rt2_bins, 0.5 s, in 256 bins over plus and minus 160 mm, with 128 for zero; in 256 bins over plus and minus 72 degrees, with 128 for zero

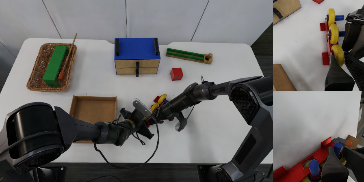R 219 -89 48, -21 63 -75, -57 54 61, 27. L 224 -48 62, 47 -47 -74, -69 -72 1, 26. Camera 0 10 733, 47 -4 -88, -2 -100 3

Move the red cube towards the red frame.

0 147 110 163 124 104 144 69 124 132 134 128 128 129 181
